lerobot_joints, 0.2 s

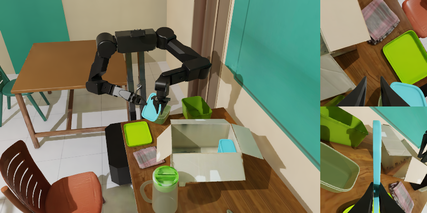R joints 13 18 26 -122 27 31 7, 269 2 163, 60 77 -23, 70 -37 61, 8. L joints 73 -25 -88 101 75 43 -70, 467 47 223, 25 -16 -95, -55 -84 -1, 22. Camera 1658 -246 1105, -80 20 -57, 24 97 0
{"right_j1.pos": 13.4, "right_j2.pos": 17.8, "right_j3.pos": 25.8, "right_j4.pos": -122.1, "right_j5.pos": 27.0, "right_j6.pos": 31.4, "right_j7.pos": 7.5, "right_grip.pos": 8, "left_j1.pos": 73.1, "left_j2.pos": -25.5, "left_j3.pos": -87.8, "left_j4.pos": 101.4, "left_j5.pos": 75.3, "left_j6.pos": 42.6, "left_j7.pos": -70.3, "left_grip.pos": 22}

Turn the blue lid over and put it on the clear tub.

{"right_j1.pos": 14.1, "right_j2.pos": 18.7, "right_j3.pos": 37.4, "right_j4.pos": -121.6, "right_j5.pos": 52.6, "right_j6.pos": 23.6, "right_j7.pos": 1.3, "right_grip.pos": 0, "left_j1.pos": 73.0, "left_j2.pos": -25.3, "left_j3.pos": -88.1, "left_j4.pos": 101.2, "left_j5.pos": 75.6, "left_j6.pos": 42.9, "left_j7.pos": -70.2, "left_grip.pos": 22}
